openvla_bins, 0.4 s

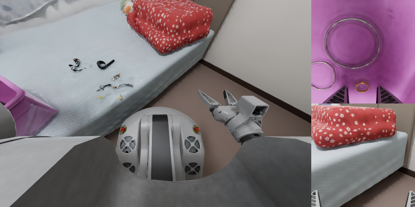R 283 -56 436, 0 -67 74, 100 -1 -1, 119. L -820 55 480, -38 36 85, -21 87 -46, 38. Base. Head 0 62. Camera 482, 0 -46 -89

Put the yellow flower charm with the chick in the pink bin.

128 128 128 128 128 128 253 133 127 124 128 129 127 84 128 128 128 128 128
